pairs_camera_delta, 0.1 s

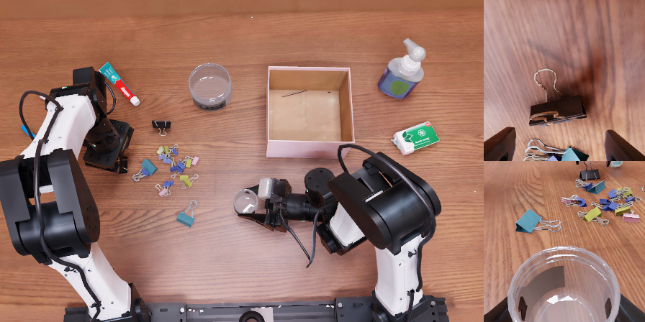R 12 93 898, -94 -3 34, 15 -93 34, 50. L -276 -6 924, 2 39 92, 24 -90 37, 58. Camera 908, -1 -33 -94

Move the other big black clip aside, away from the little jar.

R: position x=+0 y=+0 z=+0 grip=-6 | L: position x=+5 y=-14 z=-24 rotation rx=+3.1 ry=+6.5 rz=+18.5 grip=-11
